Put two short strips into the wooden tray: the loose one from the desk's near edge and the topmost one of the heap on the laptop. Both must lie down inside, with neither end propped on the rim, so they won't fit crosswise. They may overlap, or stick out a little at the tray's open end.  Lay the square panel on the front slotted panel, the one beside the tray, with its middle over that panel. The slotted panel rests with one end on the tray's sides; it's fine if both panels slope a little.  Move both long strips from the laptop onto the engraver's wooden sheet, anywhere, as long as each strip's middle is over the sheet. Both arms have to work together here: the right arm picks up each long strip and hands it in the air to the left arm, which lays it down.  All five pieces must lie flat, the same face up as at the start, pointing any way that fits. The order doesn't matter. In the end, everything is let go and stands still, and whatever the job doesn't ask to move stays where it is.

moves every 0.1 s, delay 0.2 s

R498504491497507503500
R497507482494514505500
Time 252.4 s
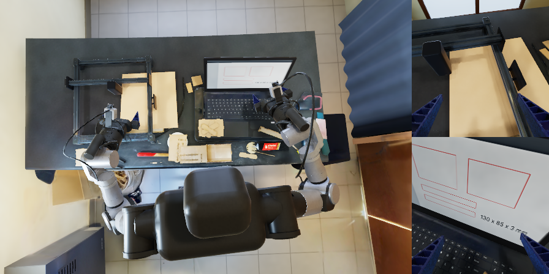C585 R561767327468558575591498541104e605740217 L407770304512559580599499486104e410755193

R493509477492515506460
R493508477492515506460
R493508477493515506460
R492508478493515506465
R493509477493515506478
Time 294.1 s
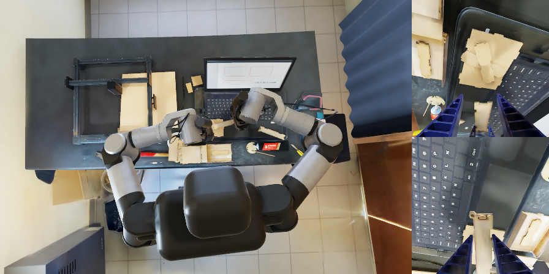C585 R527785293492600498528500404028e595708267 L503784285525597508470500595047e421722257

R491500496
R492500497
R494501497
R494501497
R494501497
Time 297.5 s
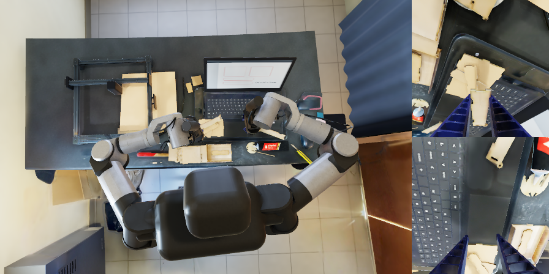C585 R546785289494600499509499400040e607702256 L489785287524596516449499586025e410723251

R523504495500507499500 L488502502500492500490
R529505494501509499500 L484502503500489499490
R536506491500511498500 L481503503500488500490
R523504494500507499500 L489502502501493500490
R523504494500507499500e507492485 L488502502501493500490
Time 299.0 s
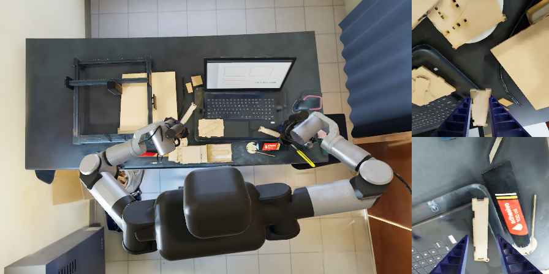C585 R585793279499600500467500406040e619682234 L467787292514595529412499547025e399727238

L472505506500481499490
L473506505501481500490e500516485
L474508505501481500490e504521484
L480513502500482499490
L479515504500482499490
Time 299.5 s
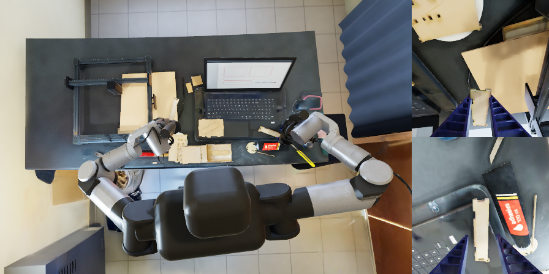C585 R586793279500600501467500406040e619682234 L452790296503594535401499511025e398733231

L487520501500490499490e510523484
L493521500e512525482
L495520497
L495514500
L497512499
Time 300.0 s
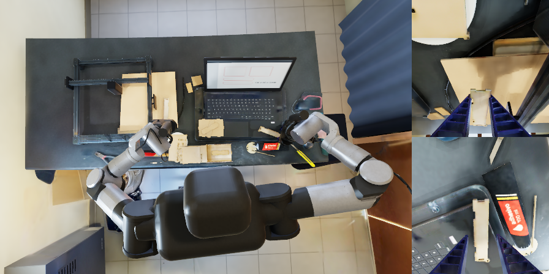C585 R586793279500600501467500406040e619681234 L447799298500593536400500499025e401741225

L498511498e510514491
L498509499e512515491
L498508498
L497507499
L498507499
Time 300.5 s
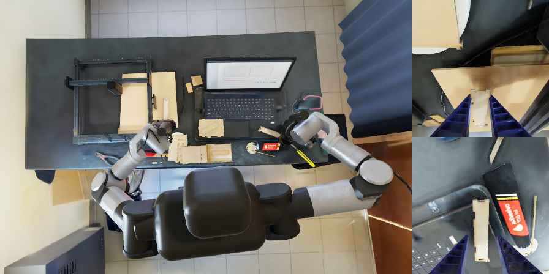C585 R586793279500600501467500406040e619681234 L446803298500593536400500498025e403745221

L498508499
L499505499e507507496
L500503498e507507496
L499502498
L499501499
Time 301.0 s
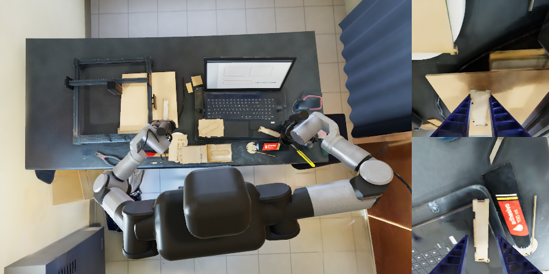C585 R586793279500600501467500406040e619682234 L446805298500593536400500499025e404746220

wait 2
R503507499 L499501499499500500514
R506515498 L499501499499500500510
R506520498 L500488500500500500507
R504520499 L500475500
R502513499 L501466502
